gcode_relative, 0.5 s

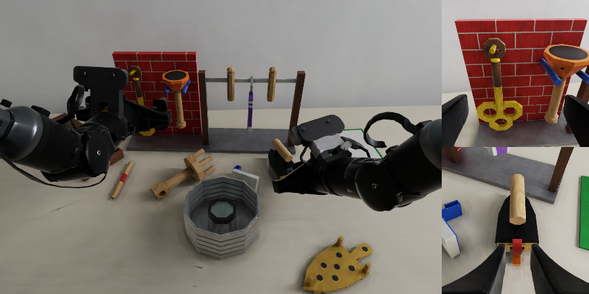R 421 -162 57, 74 24 -63, 32 -95 0, 23. L 512 143 163, 97 -12 -21, -12 -99 -1, 93. Camera 5 -20 452, 78 1 -62, 0 -100 -2

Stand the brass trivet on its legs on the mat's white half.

T1 G91 G1 X-22.1 Y-64.6 Z81.8 A-0.6 B1.2 C-8.2 S24.1
T2 G91 G1 X-80.2 Y-113.9 Z-17.4 A9.2 B13.0 C-22.3 S93.8
